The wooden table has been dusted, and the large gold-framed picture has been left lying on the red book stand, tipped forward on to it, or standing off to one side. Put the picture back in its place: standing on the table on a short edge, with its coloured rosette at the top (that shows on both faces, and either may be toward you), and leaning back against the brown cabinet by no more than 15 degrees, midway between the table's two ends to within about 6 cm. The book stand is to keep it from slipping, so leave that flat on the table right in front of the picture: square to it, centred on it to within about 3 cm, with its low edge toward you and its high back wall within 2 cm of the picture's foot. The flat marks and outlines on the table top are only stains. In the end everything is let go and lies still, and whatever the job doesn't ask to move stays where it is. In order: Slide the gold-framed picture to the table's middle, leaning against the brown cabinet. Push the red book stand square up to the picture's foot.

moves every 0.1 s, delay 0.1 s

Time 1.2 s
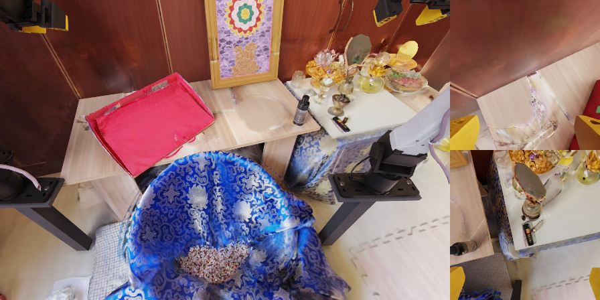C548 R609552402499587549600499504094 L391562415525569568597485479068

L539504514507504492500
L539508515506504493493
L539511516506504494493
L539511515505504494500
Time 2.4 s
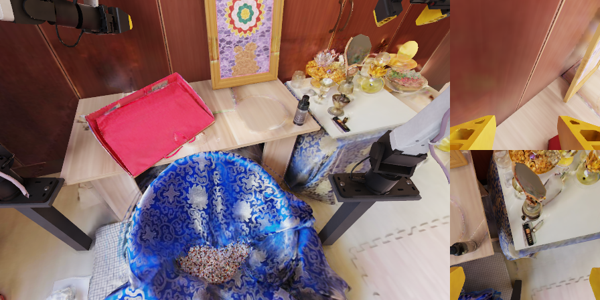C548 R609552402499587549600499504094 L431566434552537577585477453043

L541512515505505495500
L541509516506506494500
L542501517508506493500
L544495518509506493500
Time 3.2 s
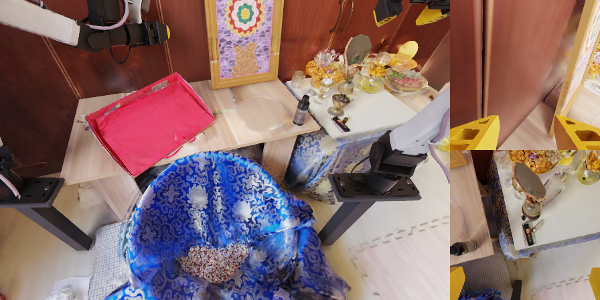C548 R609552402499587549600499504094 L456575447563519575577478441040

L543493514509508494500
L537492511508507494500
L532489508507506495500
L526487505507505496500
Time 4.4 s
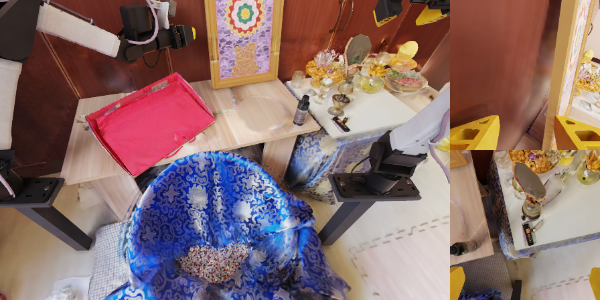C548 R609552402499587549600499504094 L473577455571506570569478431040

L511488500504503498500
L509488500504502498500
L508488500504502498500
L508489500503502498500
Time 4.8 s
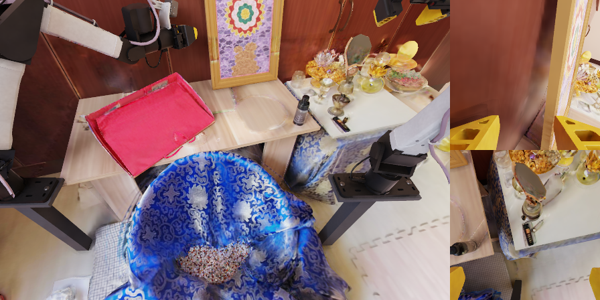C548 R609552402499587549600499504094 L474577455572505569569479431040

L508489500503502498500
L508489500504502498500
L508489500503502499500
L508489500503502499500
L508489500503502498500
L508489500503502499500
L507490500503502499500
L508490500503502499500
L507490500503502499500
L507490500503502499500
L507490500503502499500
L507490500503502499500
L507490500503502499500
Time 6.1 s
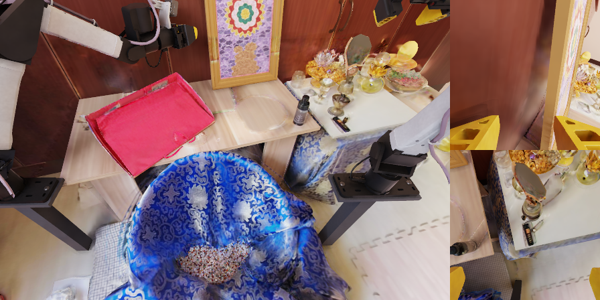C548 R609552402499587549600499504094 L475576455572504569568479430040

L506492500
L504496499
L503499499
L502501499
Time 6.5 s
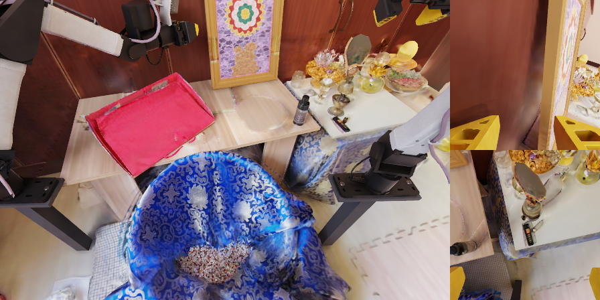C548 R609552402499587549600499504094 L475574455573502568567480429040

L503500499
L503501499
L502501499
L509500500
L515499502
L520499503500499500500
L520500503
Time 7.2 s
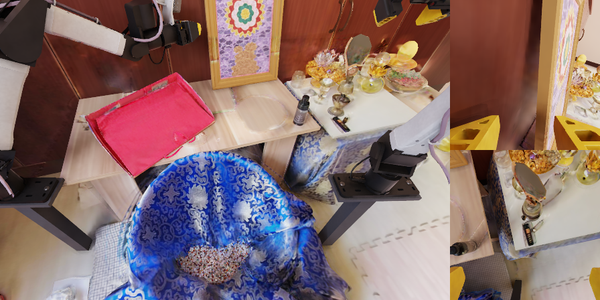C548 R609552402499587549600499504094 L479573456574502567566480428040

L521501504
L520501506
L520501508
L520501508
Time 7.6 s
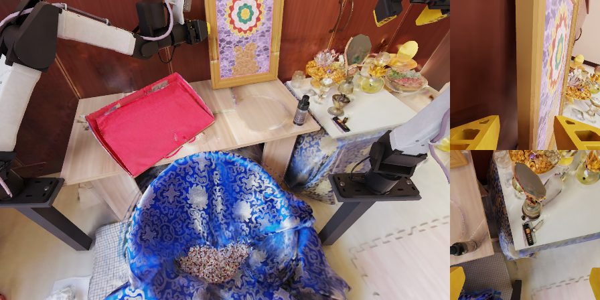C548 R609552402499587549600499504094 L487573457574502567566480427040

L520501507
L520501506500500500500
L516501502501504501500
L512500499502508501500
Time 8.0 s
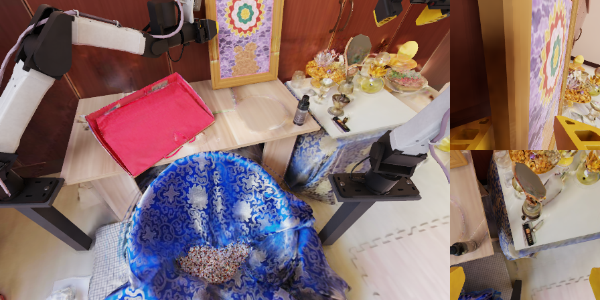C548 R609552402499587549600499504094 L493573460575502566565480427040

L510500496503512502500
L510500494503515502500
L511500492503517502494
L512500491503518502494
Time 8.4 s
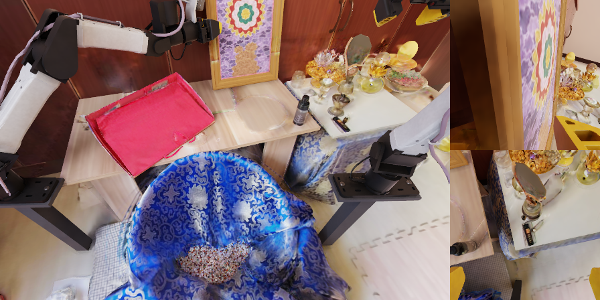C548 R609552402499587549600499504094 L496573459581502558558483420037

L512500490503519502495
L512499489504519502500
L512499488504519502500
L512500488504519502500
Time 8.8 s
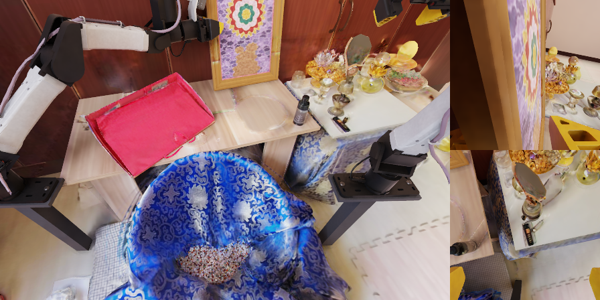C548 R609552402499587549600499504094 L499573458589502545545486412033

L508500490503514501492
L504501492502509501492
L502501494501506501500
L501502496500504501500
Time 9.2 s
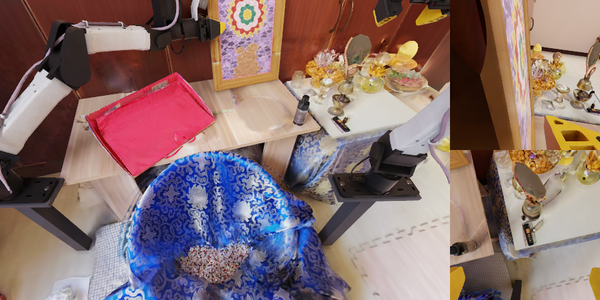C548 R609552402499587549600499504094 L501573456593502536536489407025

L501502498
L500502499
L500502499500502500493
L499502499500501500493
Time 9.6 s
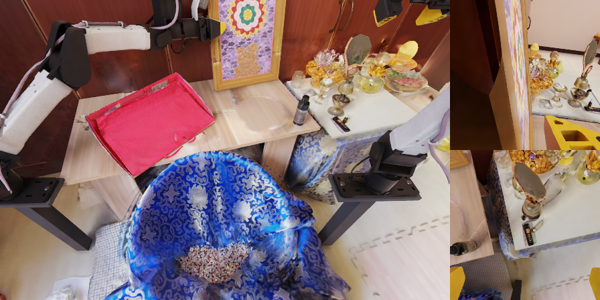C548 R609552402499587549600499504094 L501572456594502535535489407022

L500502499
L499503500
L499502500
L499503500
L498502499500501500481
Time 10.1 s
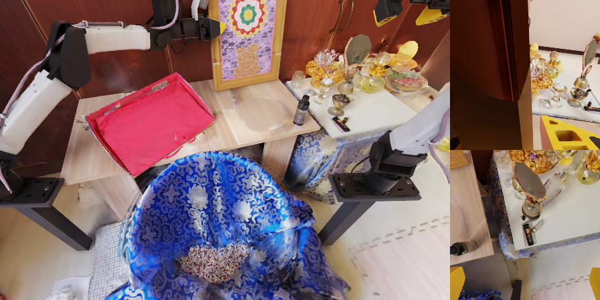C548 R609552402499587549600499504094 L501572456594502534534489407019

L497502499500501500481
L495503500501500501487
L494504501500499501487
L491496498502499500487
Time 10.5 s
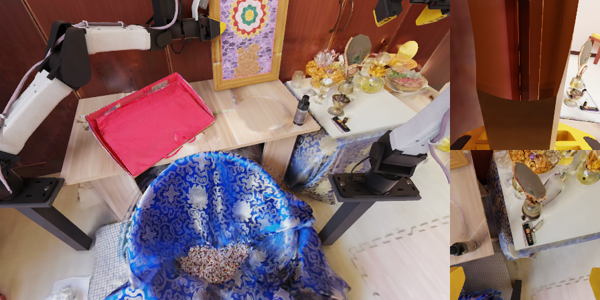C548 R609552402499587549600499504094 L502572455595501532532488406013

L488489494504499500490
L484477490506500500490
L480466488509500500490
L474452485512501497490
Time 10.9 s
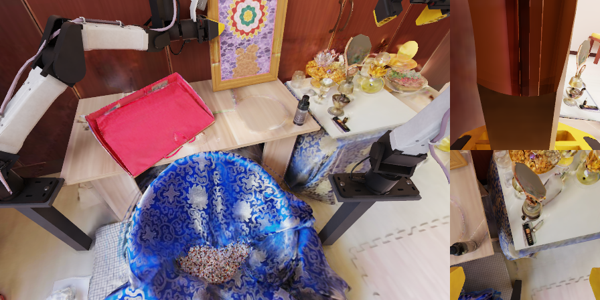C548 R609552402499587549600499504094 L500572452595501532532491406013

L469438483515501495490
L458436483515501496490
L463437488514500495490
L457435488514500495490
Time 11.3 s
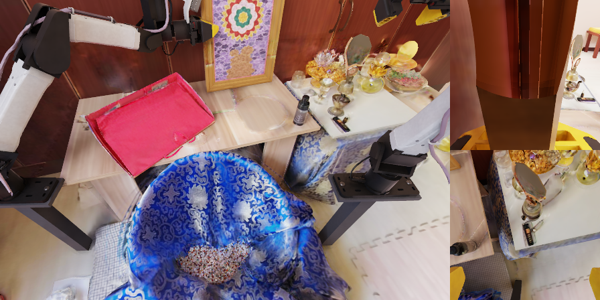C548 R609552402499587549600499504094 L493571448596503529529497404013

L467436490514499494490
L468435489514499494490
L462437487515499493490
L466437488514499493490
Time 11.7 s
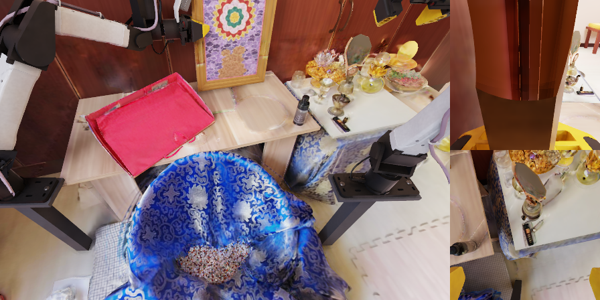C548 R609552402499587549600499504094 L487571446596503529529500404013

L458438487515500493490
L466437489514499493490
L467437488514499493490
L462438484515499493490
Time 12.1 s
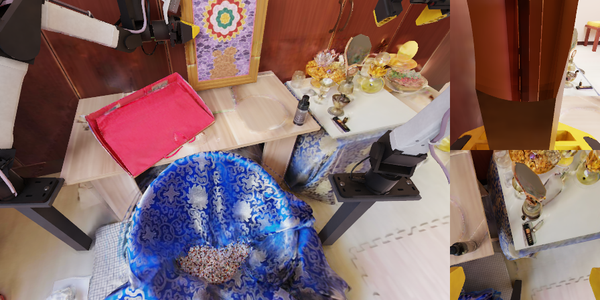C548 R609552402499587549600499504094 L479571445596503529529502404013

L467439484515500493490
L460439482515500494490
L462440483515500494490
L456442480515500494490
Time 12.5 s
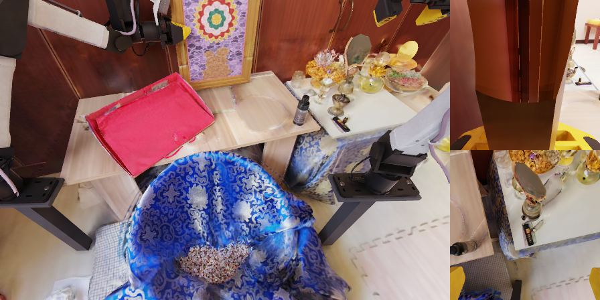C548 R609552402499587549600499504094 L471571442596503529529504404013

L451444479514501494490
L455444479514501494490
L454447481512501493490
L453451482510501493490
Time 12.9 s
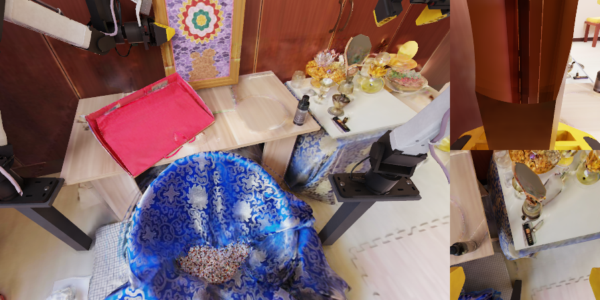C548 R609552402499587549600499504094 L459571440596503529529505404013

L459451483509502493490
L459454487506502493490
L459459489503501493490
L461461490502501493490
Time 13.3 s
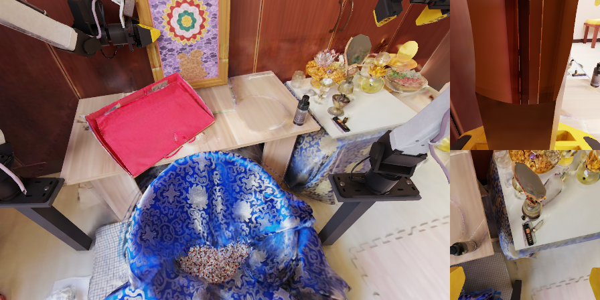C548 R609552402499587549600499504094 L447572439596502529529503404013

L464462492501501493490
L476467491502501494490
L485472489502501495490
L491477488503501496490
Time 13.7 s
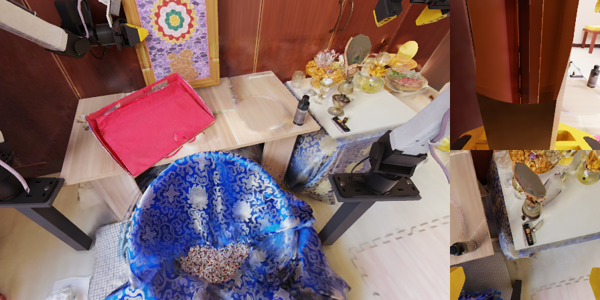C548 R609552402499587549600499504094 L440572440596501529529498404013

L492481489501501497490
L493486490
L493491491499501498490
L493495491498500498490
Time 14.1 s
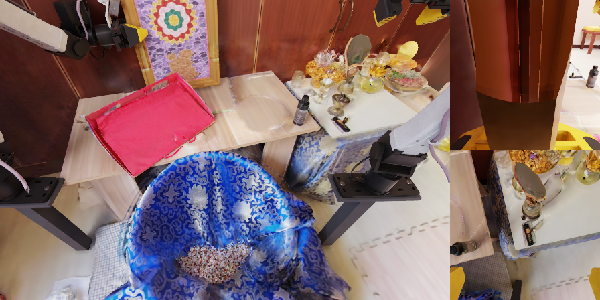C548 R609552402499587549600499504094 L440572440596500528528498404013

L493498492497500498490
L493501492496500499490
L493504493495500499490
L493506493495500499490
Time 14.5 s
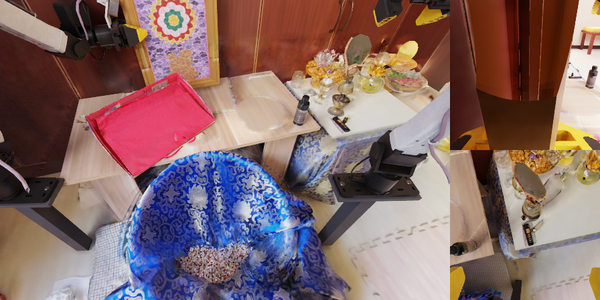C548 R609552402499587549600499504094 L440572439596500528528499404013

L493510493494500500490
L494510493494500500490
L494510494494500500490
L494510494494500500490
L494510494494500500490
L494510494494500500490
L494510494494500500490
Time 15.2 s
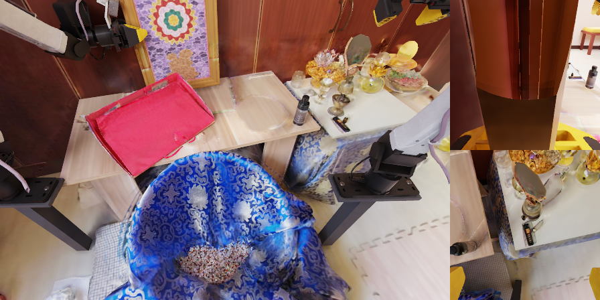C548 R609552402499587549600499504094 L440572439596499528528499404013

L494510494494500500490
L494510494493500500490
L494510495493500500490
L494510495493500500490
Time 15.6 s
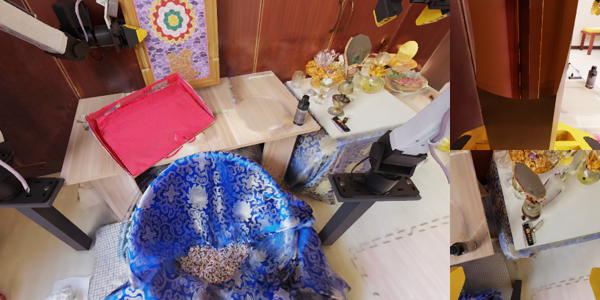C548 R609552402499587549600499504094 L440572439596499528528499404013

L494510495493500500490
R490504502501496501495 L493510496493497500514
R481508503501493502495 L492510498493494500500
R468513505502488503487 L492509500493492500506
R460514505503485504490 L492498503497490499500
R464511503503487505495 L493494503499490499500
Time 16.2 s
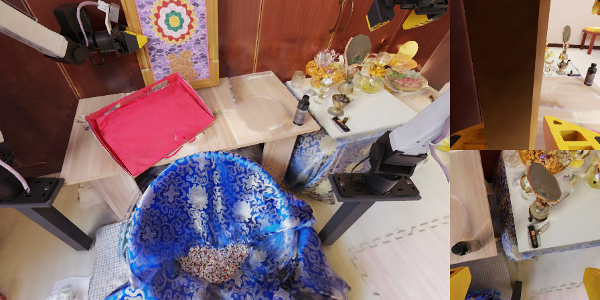C548 R602557404493587550599500514081 L439576438595502531531494405022

R463512502502487505489 L493490503500488499505
R461513503503486505489 L492486504501486499505
R462513502502487505495 L492485504502487499500
R462514502502487506490 L494486504502486499500
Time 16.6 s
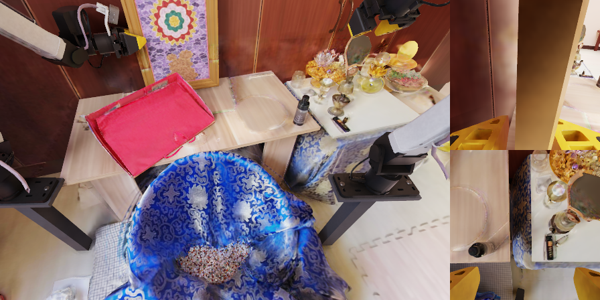C548 R591562406483585550596502529070 L437577440591503541541493409026

R460515503502486506490 L494488504501485499500
R462513502502487506494 L495488503501486499500
R462514501501486506489 L494487503502485499505
R460516502502485506489 L493488503502484499505
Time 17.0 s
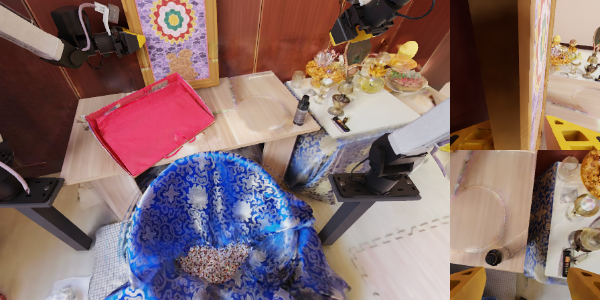C548 R579567408473583549591505542056 L435577442586503552552493415028

R462516502501486505495 L494488502502485499500
R461519501500485505490 L493487502502487499500
R460520503500484505490 L491487502503487498500
R463520502499485504494 L491487500503489498500
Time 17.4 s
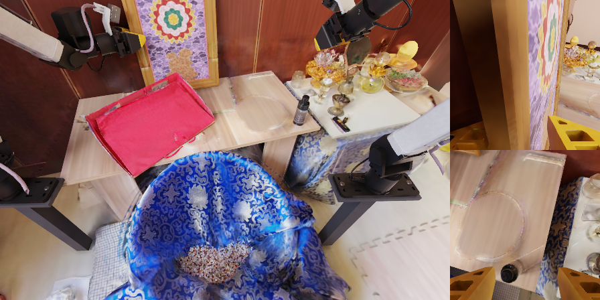C548 R568572411462579548583507555042 L434577444579504562562493422030

R462521502499485504489 L490487498502492498500
R460521503500484505490 L487487497502494499500
R462520501499485504495 L487487497502496499500
R462522500499484504489 L484487495502497498500
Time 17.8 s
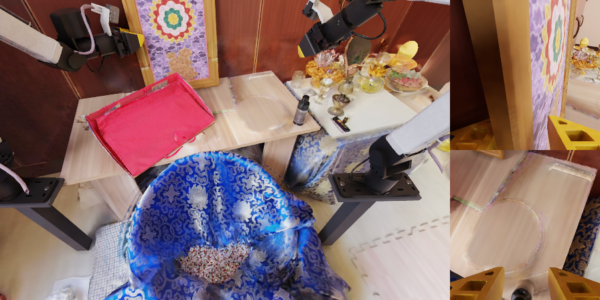C548 R556578413453578542574509566032 L433577443576503565565494424030

R460521501500483504489 L479488493502497498500
R463520500500484504495 L478488493502497499500
R462522500499484504490 L475487490
R460522500500483504490 L472487488
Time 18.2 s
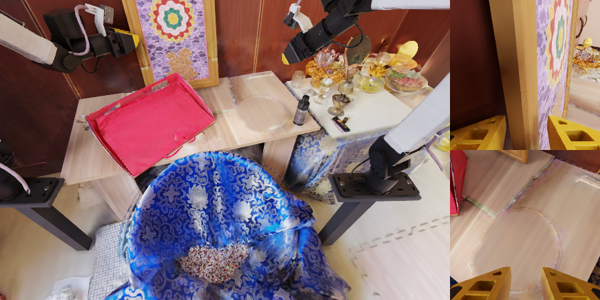C548 R545584415445575537564509576017 L428576442574504567567493426030

R463520500500484504495 L473489488
R462520499500483504495 L476490483501499500500
R460519501501482505495 L479491478500499501500
R462516501501483505500 L482491477500499502500
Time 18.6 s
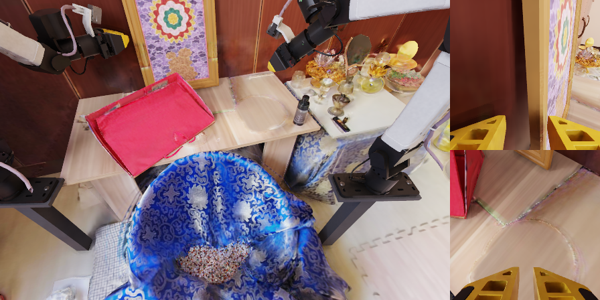C548 R535592417438574528551511585006 L420576439573505568568492427030

R461512502501483505500 L488494470499497505492
R459505505504483506500 L493499462497496508492
R458503507505483507500 L496499458497495509495
R459506505504483507500 L499496458498494509494
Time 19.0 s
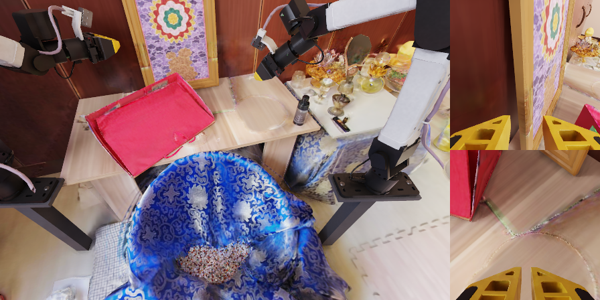C548 R524599418433572518538512592006 L418577427572515568569491429023

R460507505503483507500 L500499458497493510495
R459507504504482507500 L499501458497493510500
R468502502503486506500 L497499473500493507500
R468502502504485507500 L495500474500493507495
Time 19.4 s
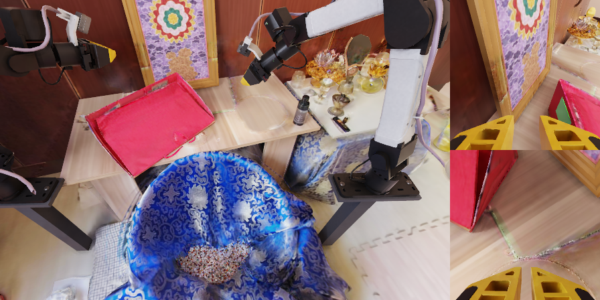C548 R515605420429570509524512596006 L420577413569525568572492431018

R465503503504484507500 L495507468496493508500
R460507504504482508500 L496507459495493509500
R469505500503486506500 L495500473499494506500
R470505499503486506500 L493501475498493505500
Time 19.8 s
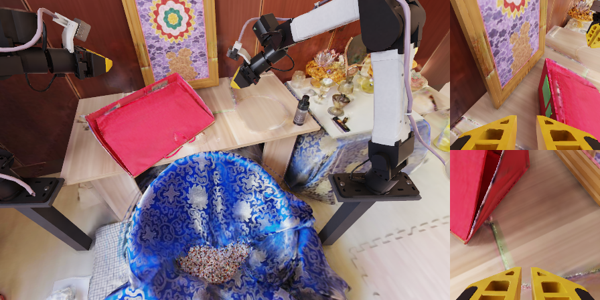C548 R506610422426567501511510599006 L421578401565535568574495432014

R467504501503484507500 L492509470495493507500
R462508501503482508500 L494508461494493507500
R471508497502485506500 L493503475497493504500
R472508495502485506500 L490504477497492503494
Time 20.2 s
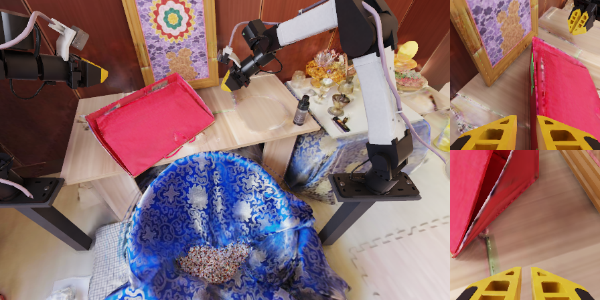C548 R498614423424565493498508600006 L421581389561545565574496433014

R470506497502484507500 L489509472495492505494
R465508498503482508500 L490508463494493505500
R473507495502486507500 L490503477497492502500
R476506494502487507500 L489502480497490501500
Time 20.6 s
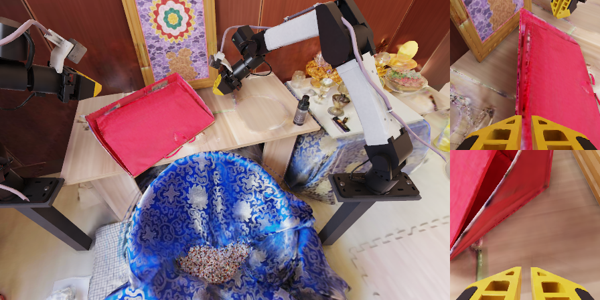C548 R491618424423562485485505599006 L420585377557555561575497434006

R477503495502487507500 L488506475496491503500
R475503496502486507500 L488507467495492504500
R481503494501489506500 L490499482498491500500
R486501493501492505500 L491499485499490498500
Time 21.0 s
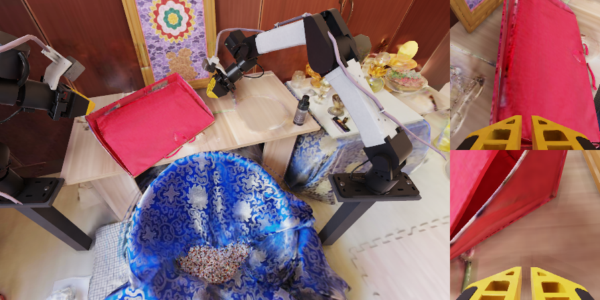C548 R486621424423560478475503597006 L418591366551565557575499434006

R491497494500495504500 L490503481498490499500
R492495496500496504500 L490508473497491501500
R493497495499496504500 L492502485499490498500
R493498495499497503500 L494506490499489497500
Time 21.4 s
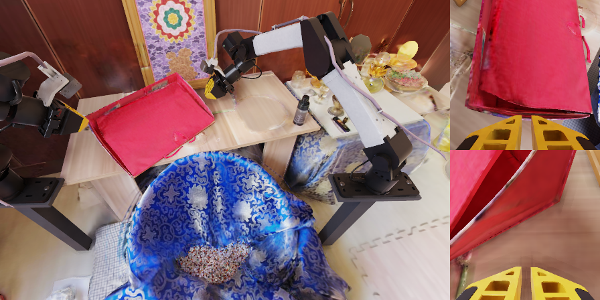C548 R485620424423560477473501596006 L416595356546571553576500435006

R493498495499497503500 L493516489498490499500
R493498495498497503500 L492527483497493502500
R493498495498497503500 L491524490498493502500
R493498495499497503500 L492526497499493501500
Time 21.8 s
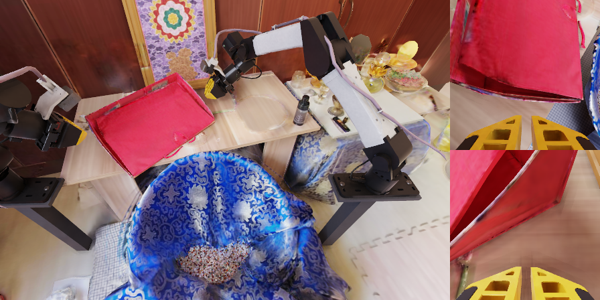C548 R485620424423559477473501596006 L415601349544574551577498436006

R494499495499497502500 L495526501500493501500
R494499495498497502500 L496528500501495502500
R494499495498498502500 L496525500501496502500
R493499496499498503500 L496519502501497501500
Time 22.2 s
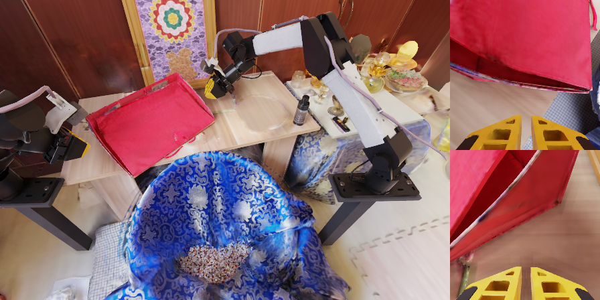C548 R485620424423559477472502596006 L415610348540577550579499439006

R493499496499498503500 L496515503502497500500
R494500495499498502500 L497513504502498500500
R494500495498498502500 L497513504
R494500495498498502500 L497512504
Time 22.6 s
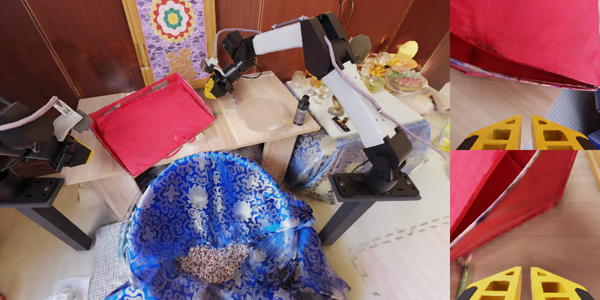C548 R485620424423559477472501596006 L415614348539577550580499440006

R494500495498498502500 L496512504502498502500
R494500495498498502500 L496512504502498502500
R494500495498498502500 L496511504
R494500495499498502500 L496507504
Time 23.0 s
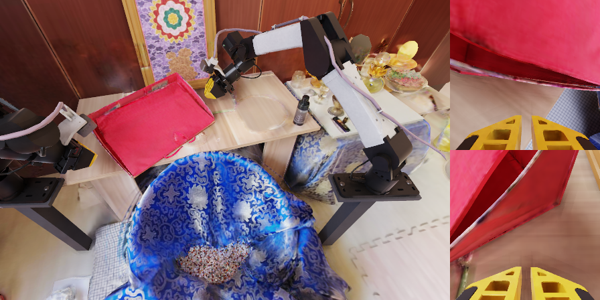C548 R484620424423559476472501596006 L416617348538578550580500440006

R496499497 L495505504
R497498499 L496503504
R498498500 L496503504
R499498501 L496503504
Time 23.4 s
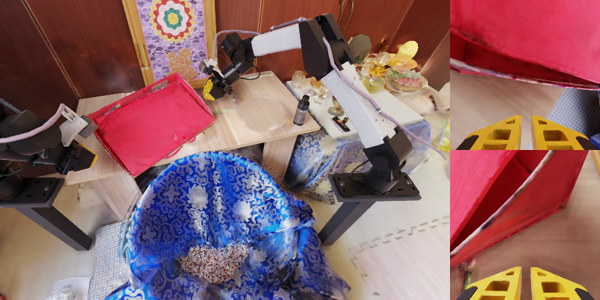C548 R484620423423558475471502596006 L416617348538578550580500440006

R499498501 L496503504
R499498501 L496503504
R499498501 L496502504
R499498501 L497501504
R499499501 L498499503
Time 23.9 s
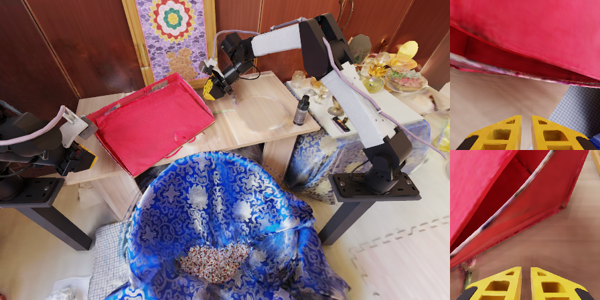C548 R484620423423558475471502596006 L415618348537578550580501440006

R499499501 L499498503
L499498503
L499498503
L499498503
L499498503
L499498503
L499498503
L499498503
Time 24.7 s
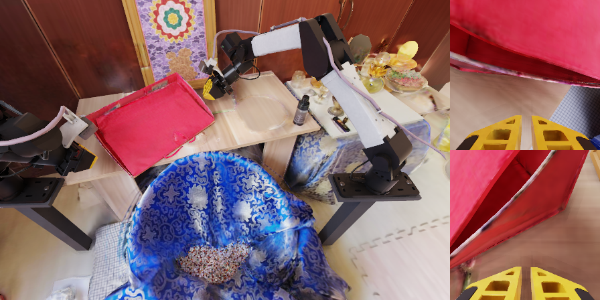C548 R483620423422558475470501596006 L415618348537578551580501440006

L499499502
hold
hold
hold
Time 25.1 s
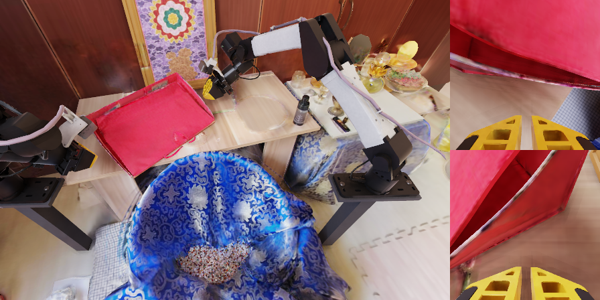C548 R483620423422558475470501596006 L415618349537577552580501440006

R493499493 L506500508
R485499485 L512499515
R483500480 L514501516500502502500
R487503477497500497500 L514502511499506504500
R492506478496500497500 L516499507500506502500
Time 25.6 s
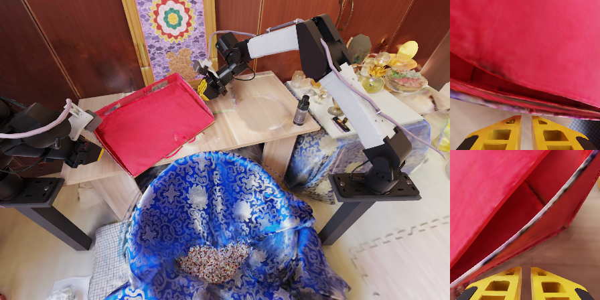C548 R477619419421556475469499595005 L417619354536576554583500445006

R493507475495498497500 L519494507501505498500
R492506468494496498500 L521487508503502494500
R489504461493493498500 L521482510505500491500
R489503460493492499500 L519481510505499491500
